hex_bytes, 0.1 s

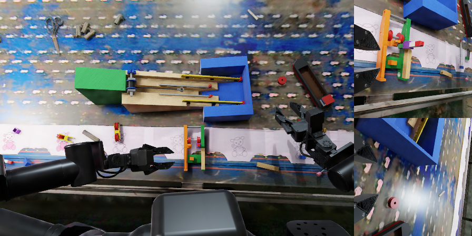R 347 1006 285, -24 58 77, 95 -2 32, 53. L -95 999 94, 70 70 11, 8 7 -99, 31. Camera 1102, -7 97 24, 100 7 0

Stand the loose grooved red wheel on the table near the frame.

7F78AF93977083C86F8267A77996D78B6801748B17
